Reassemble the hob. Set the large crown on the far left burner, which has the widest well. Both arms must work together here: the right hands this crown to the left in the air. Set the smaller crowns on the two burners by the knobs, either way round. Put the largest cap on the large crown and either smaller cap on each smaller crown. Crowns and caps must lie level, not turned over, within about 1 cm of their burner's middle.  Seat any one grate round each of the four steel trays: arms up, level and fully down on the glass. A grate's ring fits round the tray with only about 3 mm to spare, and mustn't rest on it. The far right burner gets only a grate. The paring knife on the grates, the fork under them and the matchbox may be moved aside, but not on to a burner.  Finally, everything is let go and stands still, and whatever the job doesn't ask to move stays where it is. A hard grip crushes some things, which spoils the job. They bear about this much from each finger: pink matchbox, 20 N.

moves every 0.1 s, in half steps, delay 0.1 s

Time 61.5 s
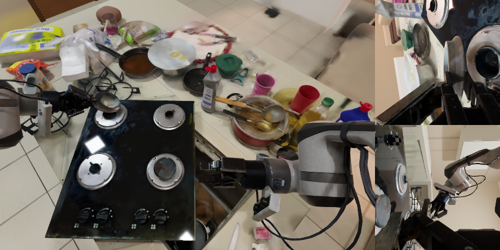C557 R508628292400499503501400500088e583527226 L416652370576550542457587475021e403542259

hold
hold
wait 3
R505504505502500498500e500500500
R516516516509504491500e502500502
R532536532520510481500e504500503
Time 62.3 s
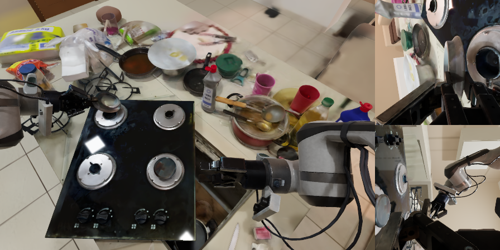C557 R508629293400500504500400498088e583527226 L417652370576550542457587475021e403542259

R553558552531514472500e507500505
R577574569541516460500e509502507
R602588584550518451500e511502509
R627598593557518440500e514502512
R651602595560514432500e516504514
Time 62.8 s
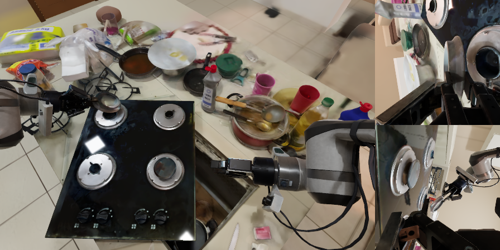C557 R523643304405523519472408474088e584527226 L417652370576550542457587476021e403542259

R673602593559510426500e516504516
R693598586558506420500e519506520
R708592578553500414500e519506522
R716584565547496413500e519506524
R719572552539492412500e519508526
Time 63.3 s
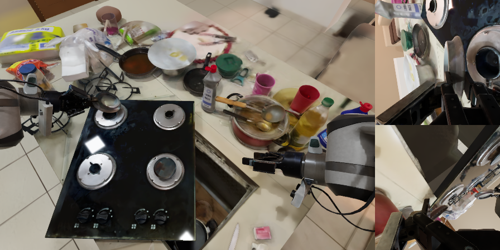C557 R560661319430558541430452448088e587527226 L417652370576550542457587476021e403542259

R713560539530490418500e520508528
R699550527522488423500e520508530
R680540517515488429500e518510530
R653532511508488440500e516510528
R620524507504488453500e514508528
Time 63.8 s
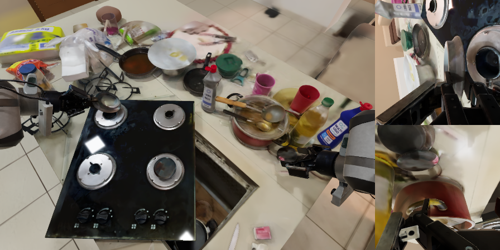C557 R598668322464578550420502440088e589527226 L417652370576550542457587476021e403542259

R582520508502490469500e512508527
R546516510500494482500e509508525
R522516511497496492500
R509516511
R506516511
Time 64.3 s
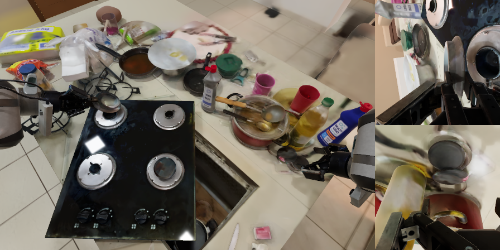C557 R607669321472581551423513437088e590528227 L417652370576550542457587476021e403542259

R506516511
R506514511
R506514511
R503510508
R501506504
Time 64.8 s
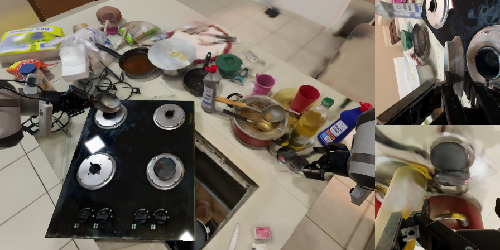C557 R608671322472582550424513436088e591528229 L417652370576550542457587476021e403542259

hold
R496498501
R496494499
R498494498
R498494498
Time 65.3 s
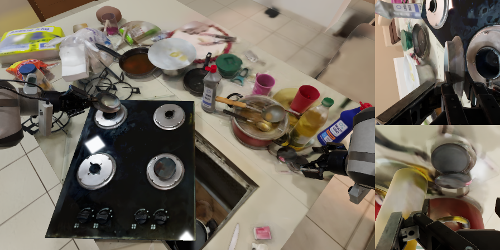C557 R608672323472583549424512436088e591529231 L417652370576550542457587476021e403542259

R500494498
R500494498
R500494498
R500494498
R500494498
R498494498 L498518500
R498494498 L496538501
R498496496 L494548501
R498498496 L494552503
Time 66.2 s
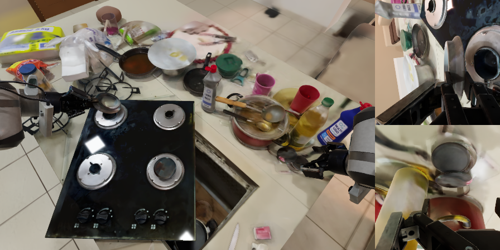C557 R608671323472582549424512437088e591529230 L417655370576549542457587476021e402543260

R497500494 L495544505
R497502494 L497534506
R497502494 L499520504
R497502494 L500508502
hold
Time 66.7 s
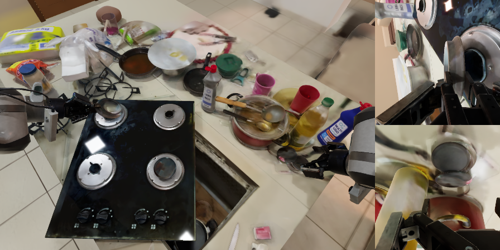C557 R608671323472583549423512437088e591529230 L416661370577549541457587475021e401546263

hold
hold
hold
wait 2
L502500498500500500514
hold
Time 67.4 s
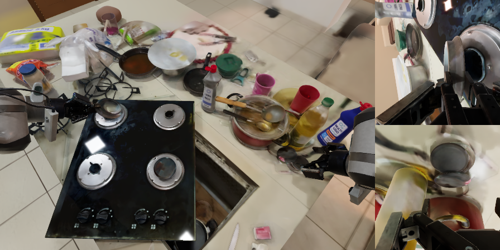C557 R608671322472583549423512437088e591528230 L416662370576550542457587475021e401547264

hold
L500500498500500500495
L500500498500500500488
L500500498500500500489
hold
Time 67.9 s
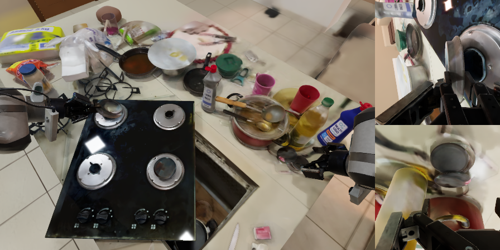C557 R608671322472583549423512437088e591528230 L416661370576549542457587476023e401547264

hold
hold
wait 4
L500500498500500500522
L500500498500500500522
L500500498500500500521
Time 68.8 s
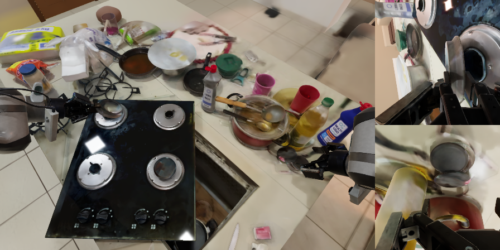C557 R608671322472583549424512437088e591528230 L416661370576549542457587476037e401547264

L500500498500500500508
hold
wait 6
L498508496
L493516495
L489524495
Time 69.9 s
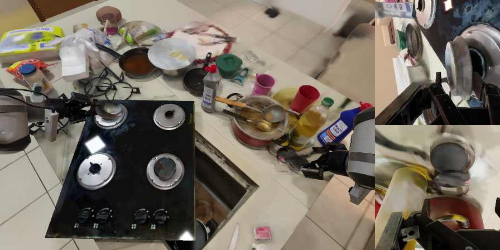C557 R608671323472583549424512437088e591528230 L416662370576549542457587476045e400547264

L487530496
L486534500
L486536500
L482530500
L478522499
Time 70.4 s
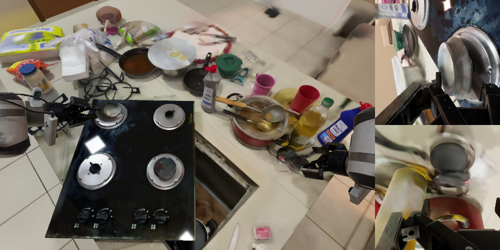C557 R608671323472583549424512437088e591528230 L414666368576550542457587476045e399548264

L473514497
L469508496
L477506497
L486506498
L485486494498504498506
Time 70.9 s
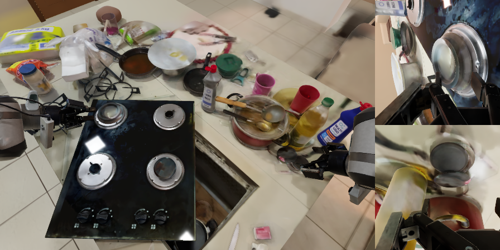C557 R608671323472583549424512437088e591528230 L409667367575550543457587475045e398548264

L480464488498504498506
L481438490498504500540
L483416490498504502537
L489430489496504502536
L496454486494504501522
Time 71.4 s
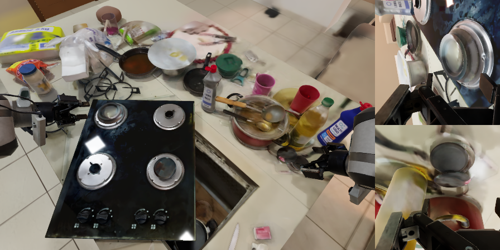C557 R608671323472582549424512437088e591528230 L406658367576548544457588478079e398546262

L500482482492504501509
L501500480492504499500
L502506482492504499500
L500504484492504501500
L498500488494502501500
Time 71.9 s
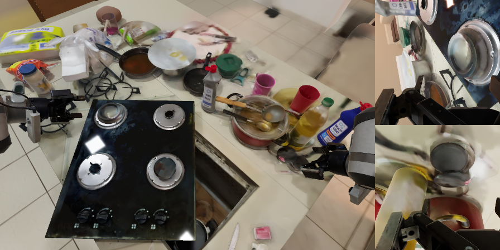C557 R608671322472582549424512437088e591528230 L407656366576549543457587477088e399544259

L499498494
L502496498
L502496500
L502496502
hold
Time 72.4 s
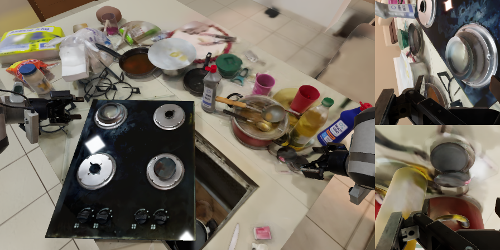C557 R608671323472582549424512437088e591528230 L406655365576549542457587476088e399544259

hold
hold
hold
hold
hold
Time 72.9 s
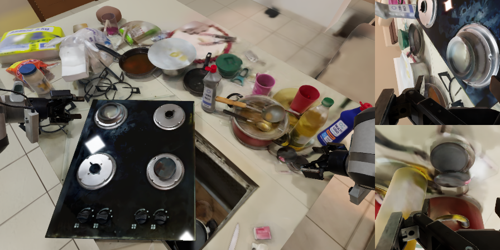C557 R608671323472582549424512437088e591528230 L407655365576549542457587476088e399543259

hold
L508504497498502502500e504498499
L534508485493510505500e514494498
L571514469485520512500e530488496
L608520450479530521500e549480490
L640522431476540529500e566470481
L658522413475546540500e579464470
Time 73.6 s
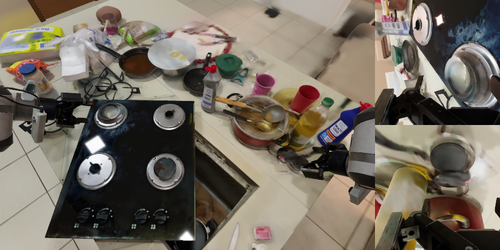C557 R608671323472582549424512437088e591528230 L420659358577559524447581475088e405541258

L662522396476552549500e585460457
L659518385481556555500e586456445
L648512378490560560500e582456433
L636504380500562563500e575458424
L625498387508562561500e564460415
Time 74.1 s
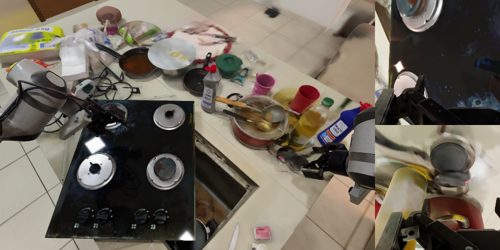C557 R608671323472582549424512437088e591528230 L451663337553584486415552492088e420535250

L616488396518560558500e551462411
L607482410525560553500e539466410
L601476420532558546500e525470414
L594472429535554536500e514476420
L583472439534548528500e505480427
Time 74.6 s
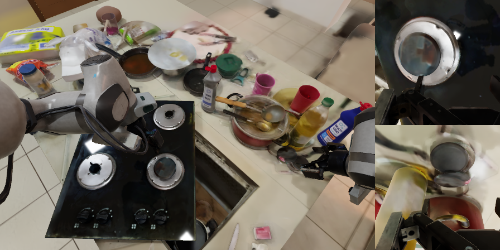C557 R608671323472582549424512437088e591528230 L473660319512598486407516534088e429529237

L570474449531540520500e496484438
L554478463526532513500e494488452
L535484477519522508500e494492469
L517490492510512503500e496496482
L506494501506506501500
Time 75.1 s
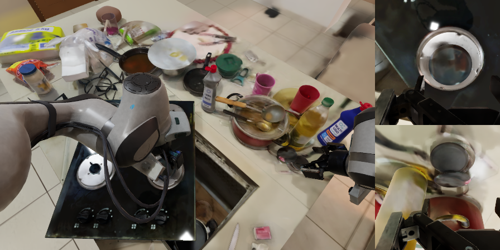C557 R608671323472582549424512437088e591528230 L484657311500600499415501553088e430527228

L503496506
L503498506
L505498505
L505498505
L505498505
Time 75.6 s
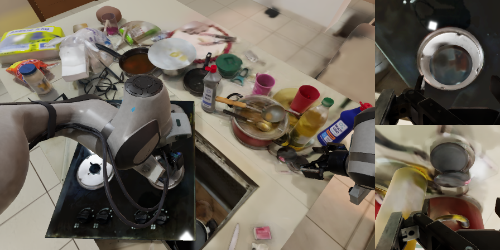C557 R608671322472582549424512437088e591529230 L484656311500600500415500553088e430527227

L502498504
hold
hold
hold
hold
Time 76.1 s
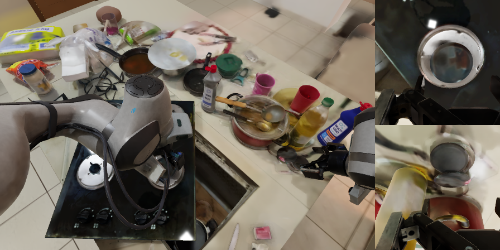C557 R608671322472582549424512437088e591529230 L484656311500600500416500554088e430527227

hold
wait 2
L502522500
L502544500
L502572500
L502594502
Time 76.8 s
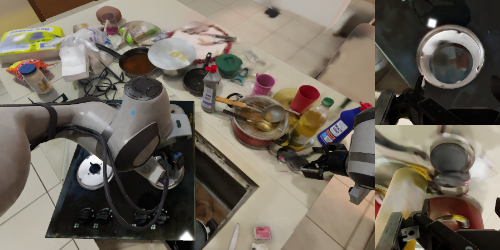C557 R608671322472582549424512437088e591529230 L484659311501600501416500554088e431527228

L505592505
L505582507
L507562509
L505548509
L505530507
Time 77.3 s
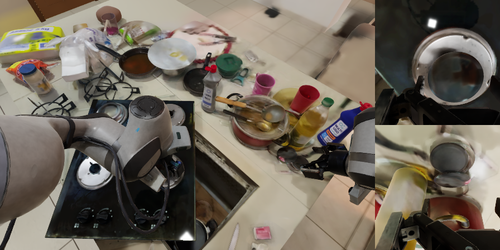C557 R608671322472582549424512437088e591529230 L484671310501600501416500554088e434530235

L503520506
L503514506
L503512506
L503512506
L503512506
L503512506
L503510506
L503506506500500500481
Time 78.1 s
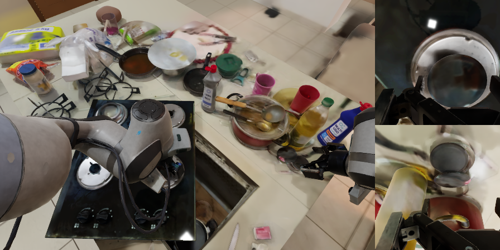C557 R608671322472582549424512437088e591529230 L484673310500600501416500554088e436530236

L505502507500500500481
L503498508500500500482
L502498504500500500490
L500498502500500500490
L500498500500500500490
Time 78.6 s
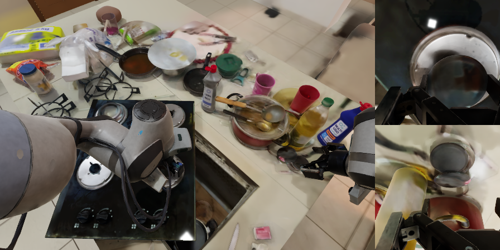C557 R608671322472582549424512437088e591529230 L484674311501600501416500554078e436531237

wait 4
L498480498
L498462498
L498440498
L498422496
L495432493
L495450491
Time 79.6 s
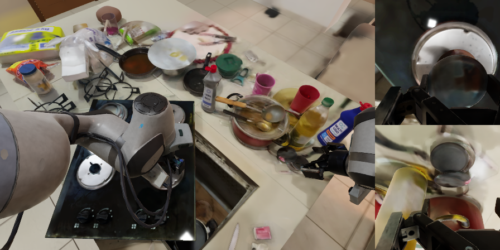C557 R608671323472582549424512437088e591529230 L485667313500600501416500554078e435530235

L493472489
L492486487
L492492487
L492494487
L493492489
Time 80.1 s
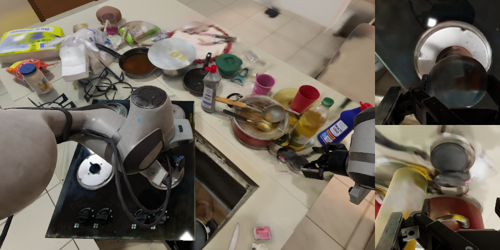C557 R608671323472582549424512437088e591529230 L485665312500600501416500554078e433529232

L495492491
L495492491
L495494493
L497498494
hold
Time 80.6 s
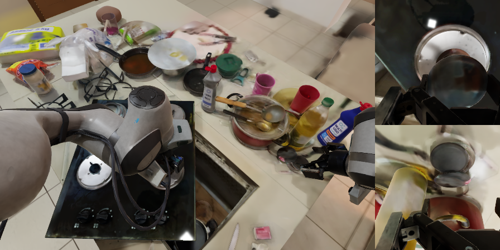C557 R608671323472582549424512437088e591529230 L484663311500600501416500554078e432528231

hold
L502502502
L502502504
L502502504
L502502504
L502502504
L502502504
L502502504
L497502521500496500490e504504514
L476498566500488500490e509510535
L441494633500474500490e509522569
L395494701498458500490e506538608
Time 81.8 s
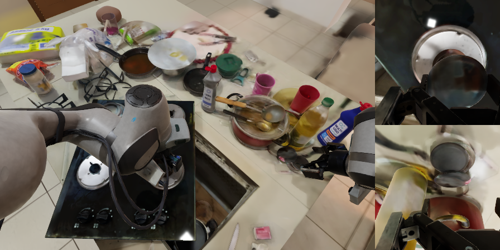C557 R608671323472582549424512437088e591529230 L481662316501600502413500550078e431529234

L341500750496446501490e498554643
L376512695494460501490e500550623
L350522695494458501490e485562635
L330528683494458499490e469570633
L302526681496454499490e452578629
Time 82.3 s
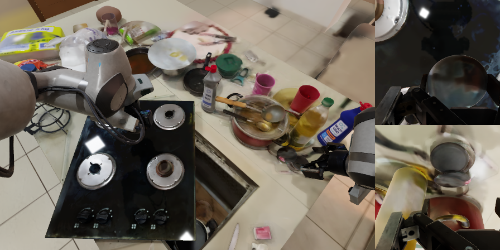C557 R608671323472582549424512437088e591529230 L450660353500600502402499522078e428535250

L350522632496466499490e460562600
L364522606496470499490e458560584
L414520572496480499490e470548562
L460514546496490499490e483534542
L489512528496494497490
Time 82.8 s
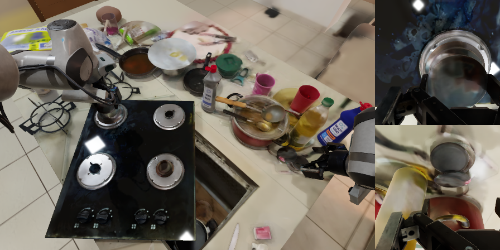C557 R608671323472582549424512437088e591529230 L421662372499600502400499502078e421543263

L508510515
L513510510
L511510509
L511510509
L509510509
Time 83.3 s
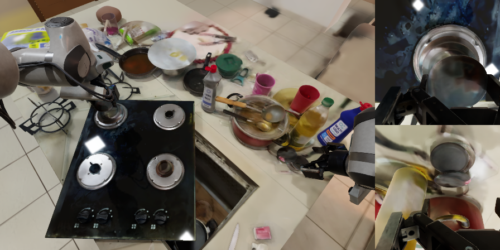C557 R608671323472582549424512437088e591529230 L421663373499600501400499502078e421544265

L507508507
L503506506
hold
hold
L500496498
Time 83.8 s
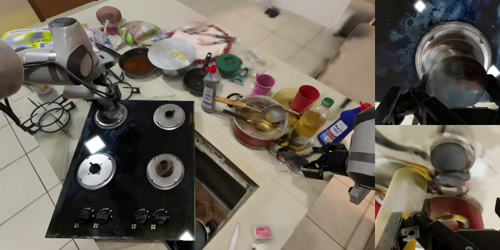C557 R608671323472582549424512437088e591529230 L422664374500600500400500501078e420546266

L501496496
L501496496
L501498496
L501498496
L499498496
L499498496
L499498496
L496510488
L494524483
L494536483
L494546487
L495544495
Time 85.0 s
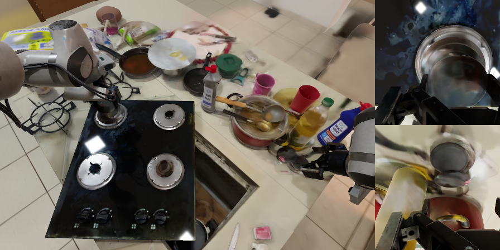C557 R608671323472582549424512437088e591529230 L422667372501600499400501500078e420546267

L496542501
L497532504
L497522504
L497516504
L497512504
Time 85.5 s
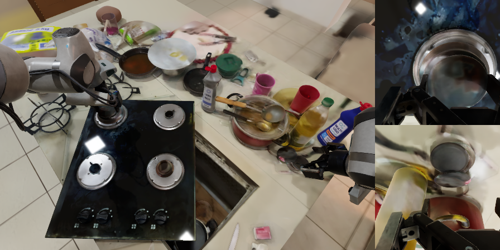C557 R608671323472582549424512437088e591529230 L422670371501600499400501500078e420547268

L497510504
L497510504
L496510502504502501514
L496510501502502502510
L496506501500502502510
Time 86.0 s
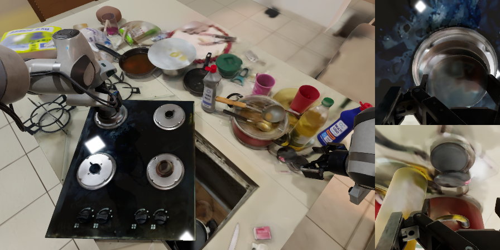C557 R608671323472582549424512437088e591529230 L422672372501600501400501501086e420547268

L496502501
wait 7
L500480500
L500458500
L500434498
L499414496
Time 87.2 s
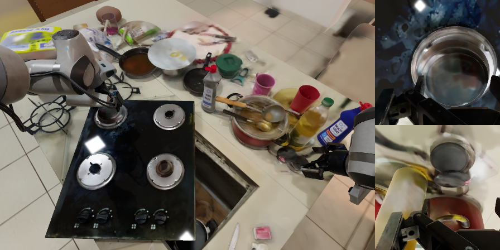C557 R608671323472582549424512437088e591529230 L422670373500600501400500501088e420547267

L499426494
L499448492
L499472490
L499488490
L499494490
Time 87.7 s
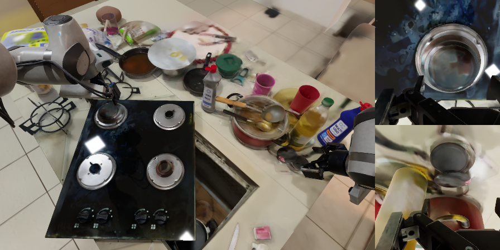C557 R608671323472582549424512437088e591529230 L422661373500600501400500501088e420544264

L499494492
L499492494
L499492496
L498494496
L498496498
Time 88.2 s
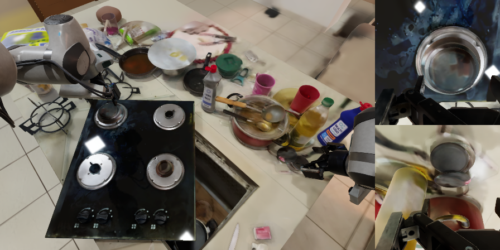C557 R608671323472582549424512437088e591529230 L422661372500600500400500502088e420544264

hold
hold
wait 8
L481498509502490500500e492502503
L427494530500470500500e476514517
L347486552500442500500e448532535
